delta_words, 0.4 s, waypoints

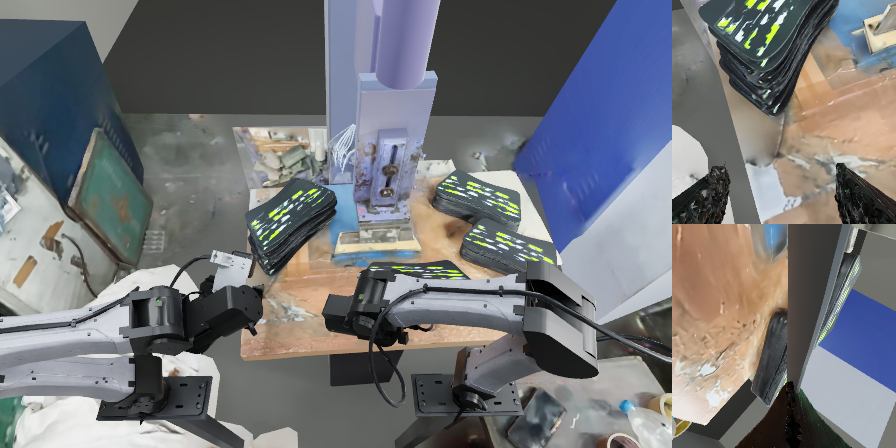R 165 711 357, 48 53 70, 0 -80 60, 1. L -169 704 342, 19 65 74, 96 1 -27, 58. Camera 853, 0 82 57, 100 0 0

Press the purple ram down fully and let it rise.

R left 57 down 52 away 9 tipaway 4 ccw 7 tipleft 2 close 1 L right 0 tipaway 0 close 1
